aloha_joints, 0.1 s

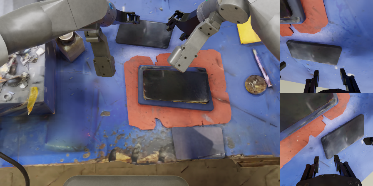R joints 59 29 -72 -60 -34 -33 52, 536 -128 49, 17 34 -92, 42 82 38, 35. L joints -79 16 111 -62 39 -22 -31, 563 4 53, 35 -29 -89, 11 96 -27, 49. Camera 143 -7 875, 27 -3 -96, -1 -100 3
[-1.379, 0.272, 1.944, -1.090, 0.675, -0.389, -0.535, 0.67, 1.026, 0.507, -1.250, -1.039, -0.586, -0.584, 0.903, 0.48]

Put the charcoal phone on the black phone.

[-1.367, 0.261, 1.952, -1.061, 0.694, -0.395, -0.507, 0.69, 1.024, 0.485, -1.253, -1.002, -0.596, -0.588, 0.881, 0.47]
